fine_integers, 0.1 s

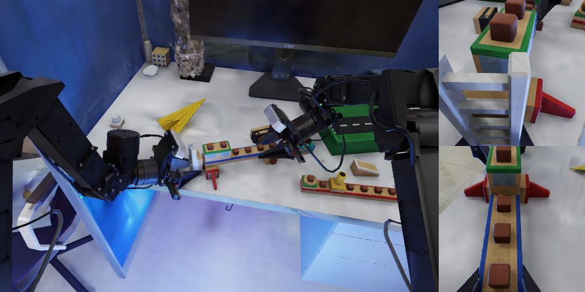R 423 -110 41, -19 84 -51, 97 23 2, 31. L 382 56 20, 40 -86 -33, -91 -42 -1, 31. Camera -57 8 536, 71 -2 -71, 0 -100 3
42290,-11024,4147,-13633,-17420,-7992,3103,38191,5584,1981,18087,-11659,12940,3115

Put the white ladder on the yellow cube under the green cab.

41773,-10926,3681,-13684,-17361,-7659,0,39722,5819,2627,17939,-11905,13208,0
